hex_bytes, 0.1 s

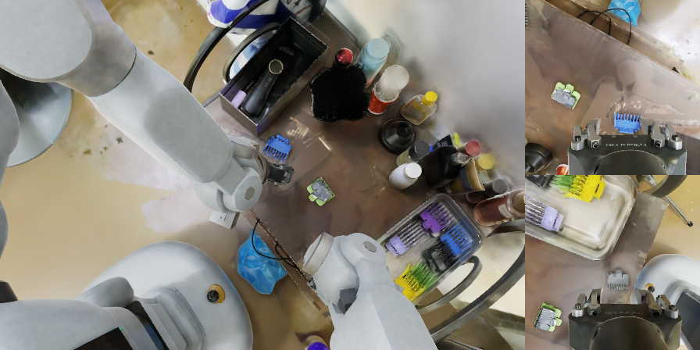R 117 903 -8, 0 100 0, -51 0 -86, 51. L 23 903 196, 26 93 26, -90 14 41, 61. Camera 962, 0 98 19, 100 0 0

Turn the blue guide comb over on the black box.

8008008008008008008427E98178017E37F180F643
